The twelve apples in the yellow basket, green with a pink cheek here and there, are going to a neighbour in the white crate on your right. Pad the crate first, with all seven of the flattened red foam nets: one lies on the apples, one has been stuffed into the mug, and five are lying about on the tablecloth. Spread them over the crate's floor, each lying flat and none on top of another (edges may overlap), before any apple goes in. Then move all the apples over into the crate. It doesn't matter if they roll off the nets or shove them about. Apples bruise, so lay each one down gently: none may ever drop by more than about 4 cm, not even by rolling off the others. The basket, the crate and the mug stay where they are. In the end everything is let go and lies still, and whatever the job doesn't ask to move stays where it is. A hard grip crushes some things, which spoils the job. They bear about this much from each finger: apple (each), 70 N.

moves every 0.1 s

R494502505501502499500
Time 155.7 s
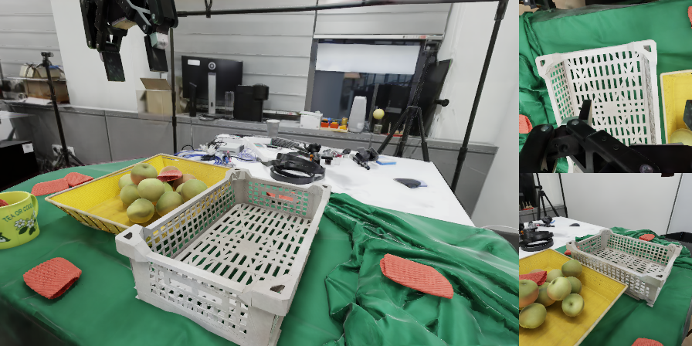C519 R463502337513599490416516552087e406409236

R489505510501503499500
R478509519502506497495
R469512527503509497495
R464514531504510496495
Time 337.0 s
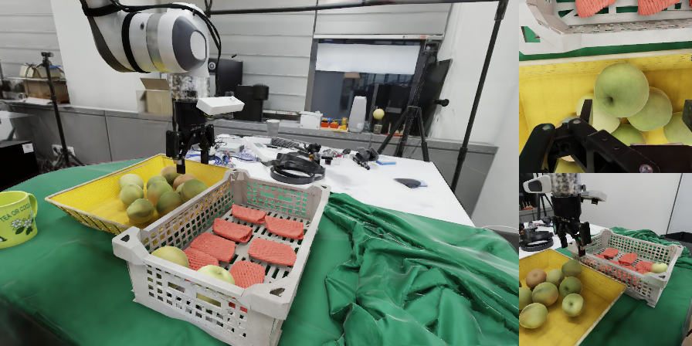C519 R463554402502600500458500409086e445420307

R497505512500494502500
R497504510500495502500
R497503508500496502500
R497503508500497502500
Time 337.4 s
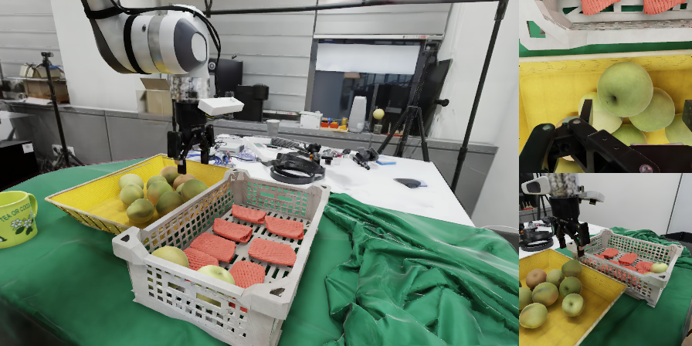C519 R463555403502600500460500408086e445421308

R496502507500497503500
R497502506500497502500
R498502505
R499502502
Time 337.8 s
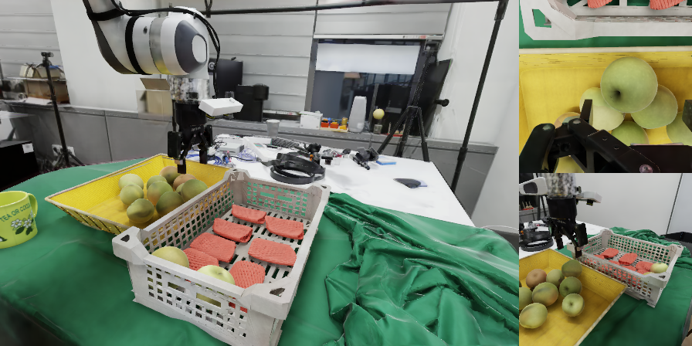C519 R462555405501600499463500407086e446422309

R500501500
hold
hold
hold
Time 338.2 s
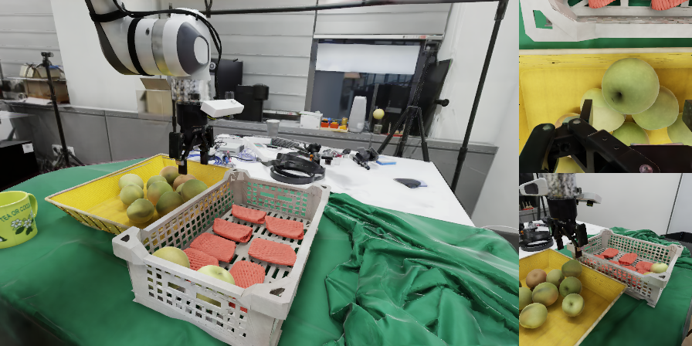C519 R463556405500600499463500407086e446422309

R499499500
R499499500
R499499499
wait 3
R499511499
R499523498
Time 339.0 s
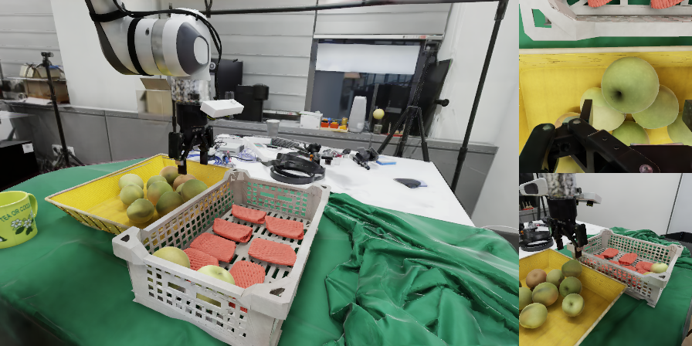C519 R462556404500600499462499407086e447423309

R499523498
R499529500
R501529502
R503528503
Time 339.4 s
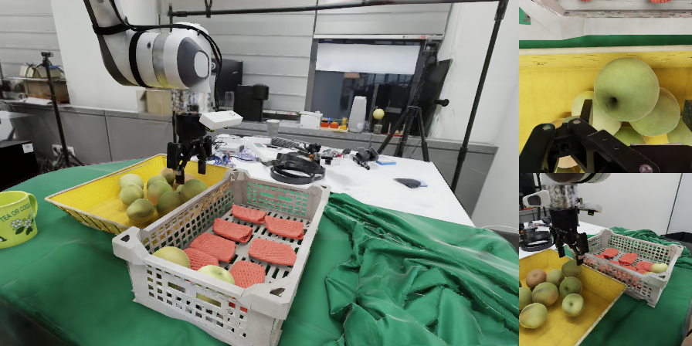C519 R461563403498600498462497408086e448425312

R504523503502500498500
R504520504502500497500
R505517505502500497500
R505516505502500496500
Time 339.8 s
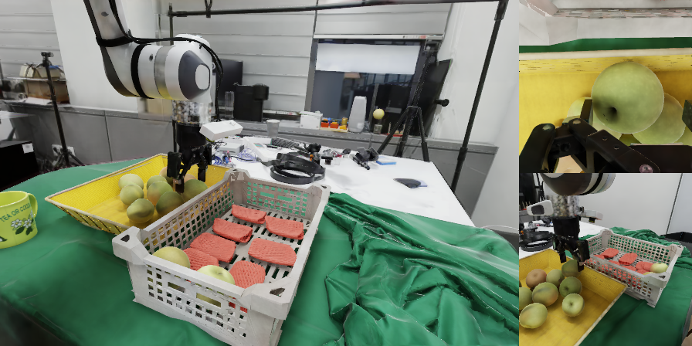C519 R461568403496600498462497408086e449428314

R505515505502500496500
R505515505502500496500
R505515506502500496500
R505514506502500496500
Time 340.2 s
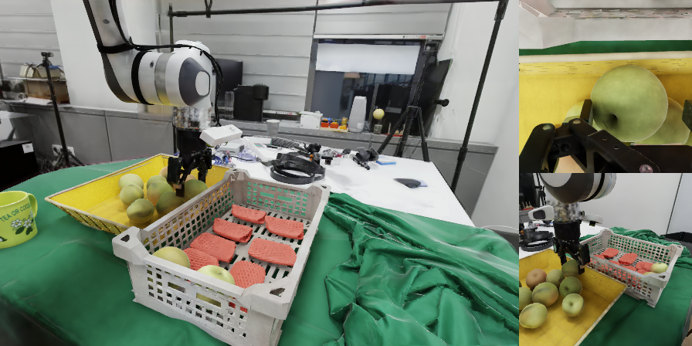C519 R461571403497600498462497408086e450429315

R505511506502500496500
R505509506502500496500
R505507506502500496500
R505505506502500496500
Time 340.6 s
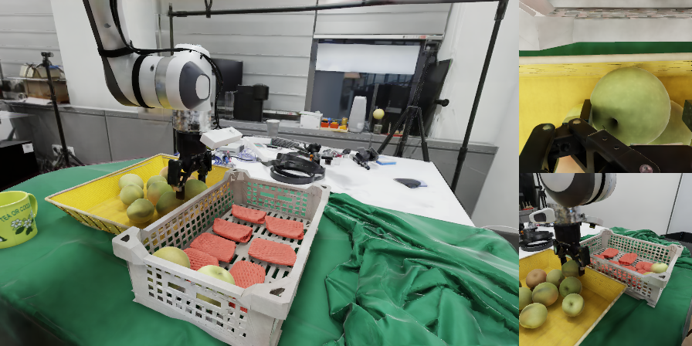C519 R461572403497600498462497407086e450430316

R505505506501500496500
R505505506501501497500
R503505505501501497500
R502504503
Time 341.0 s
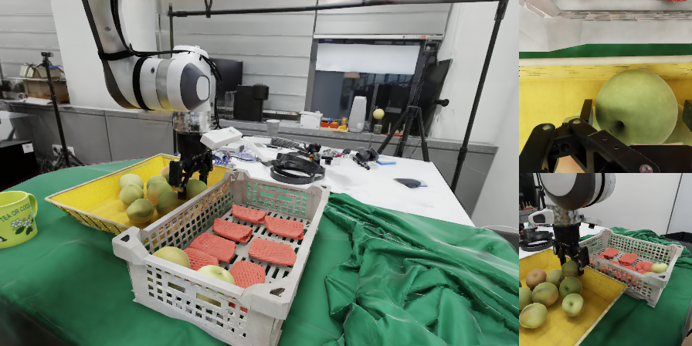C519 R462573404499600499462499407086e450430316

R501503502
hold
hold
hold
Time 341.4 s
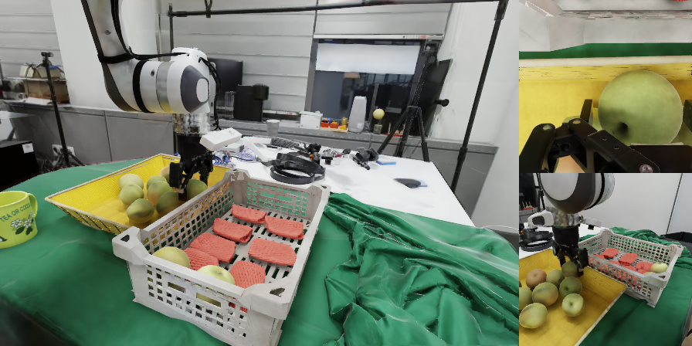C519 R462573404500600500462500408086e449431317

hold
hold
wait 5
R500499498500500501460
R500499498500500501460
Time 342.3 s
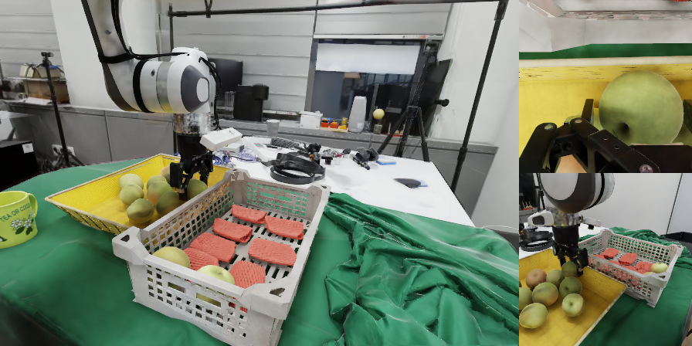C519 R462573405500600500462500408079e449431317

R500499498500500501460
R500499498500500501460
R500499499500500500460
R500499499500500500460
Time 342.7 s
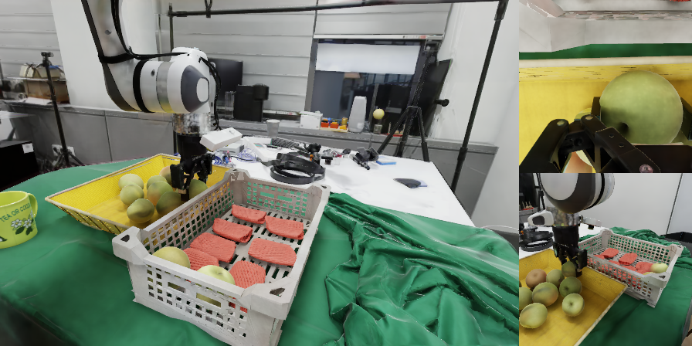C519 R462573405500600500462500408070e449431317

R500499499500500500460
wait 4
R500486499
R500472499
R508456485499503500490
R515443469497505499490
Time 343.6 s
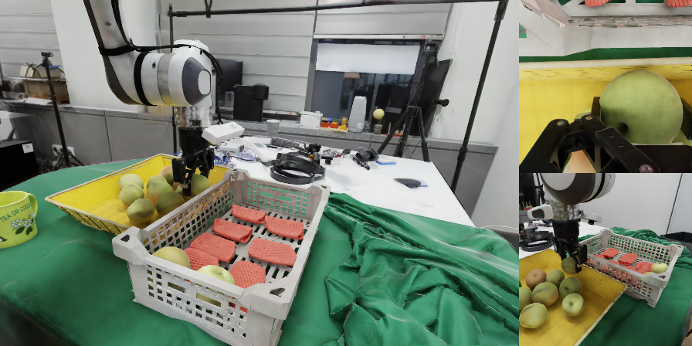C519 R464568404501600500460500408070e449428314

R519446458496506499490
R519454453496506499490
R516464452497505499490
R509476462497503500490
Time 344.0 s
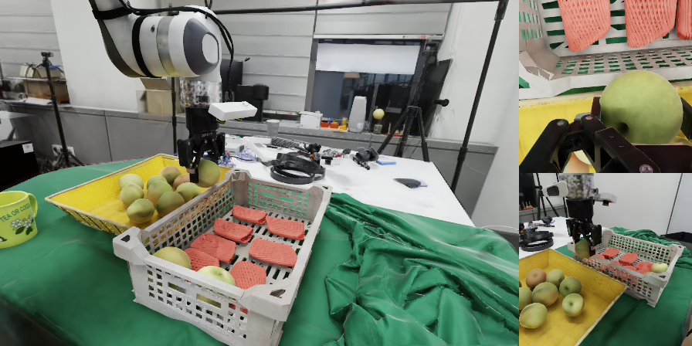C519 R472556393503600497454499411070e447419304

R509482462497502500490
R511484462497503500490
R516484458498503500490
R514486466498503500490
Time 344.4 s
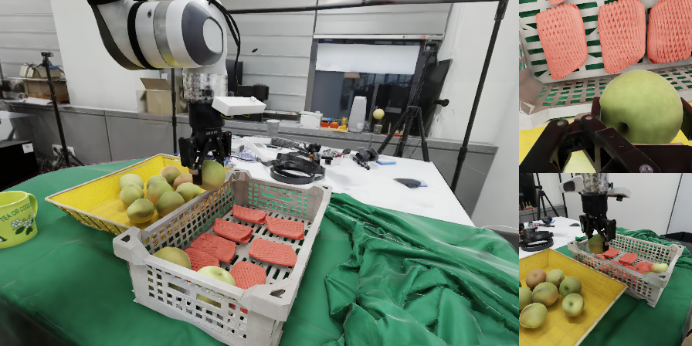C519 R477553382504600494450497413070e445415298

R515487464
R516488463499503500490
R518490460498503500490
R514490468
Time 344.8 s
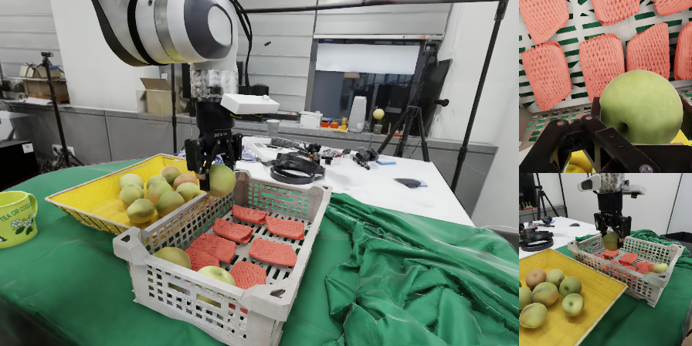C519 R483552371504600492446495416070e444412292

R516492468499502500490
R517493467500502500490
R521495464500503500490
R517495471
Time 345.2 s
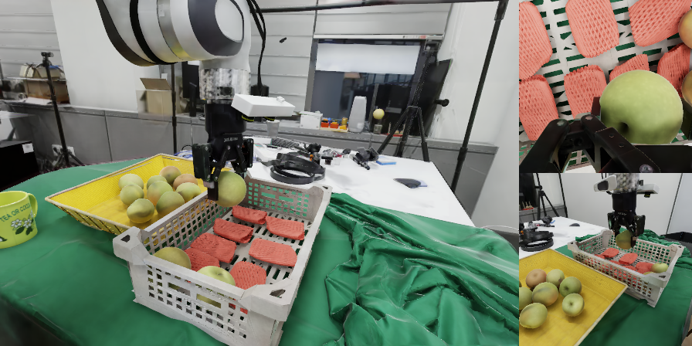C519 R489552360504599489443493418070e443410288

R518498472500502499490
R519500471500502499490
R522503468500503498490
R519502474
